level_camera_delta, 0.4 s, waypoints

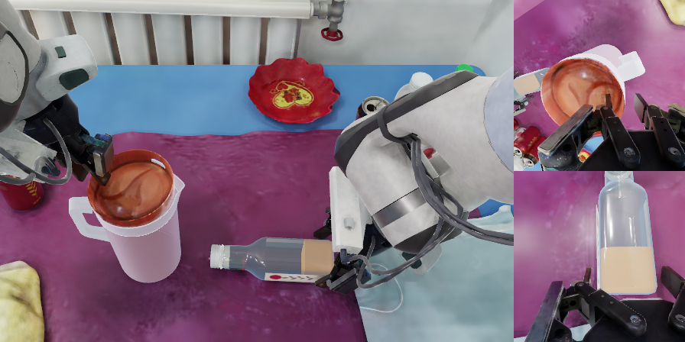R 139 819 405, -52 86 1, 3 0 100, 88. L -207 624 437, 24 97 2, -92 22 33, 35. Camera 849, 4 81 58, 100 -4 0

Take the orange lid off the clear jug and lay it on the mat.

R500500500500500500500 L503497498499501500501
